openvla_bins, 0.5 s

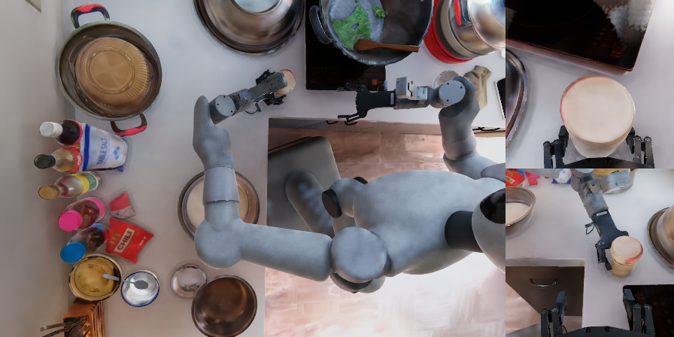R 258 -188 804, -97 2 25, -4 -100 -7, 69. L 76 -263 895, 67 -43 60, 44 89 15, 70. Camera 898, 20 6 -98

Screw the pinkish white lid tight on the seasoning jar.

128 128 128 128 128 128 255 128 128 128 127 129 128 81
